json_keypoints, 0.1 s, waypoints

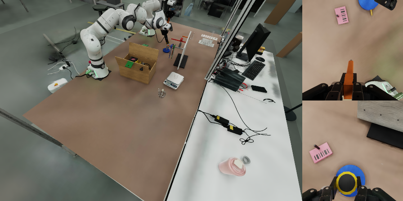R 394 242 114, 36 21 -91, 51 -86 0, 40. L 288 440 278, -12 8 -99, -67 -74 2, 15. Camera 847 -1159 868, -23 55 -81, 88 47 7
{"right": {"points": [350.6, 216.7, 223.3, 378.3, 267.8, 114.0, 408.8, 215.8, 114.1]}, "left": {"points": [301.6, 430.8, 396.8, 276.0, 427.0, 278.3, 299.2, 452.8, 277.6]}}

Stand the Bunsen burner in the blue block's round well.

{"right": {"points": [351.1, 217.1, 221.8, 389.9, 250.9, 112.9, 399.9, 233.6, 113.0]}, "left": {"points": [301.8, 430.7, 396.8, 281.1, 432.4, 278.2, 294.5, 447.3, 277.8]}}
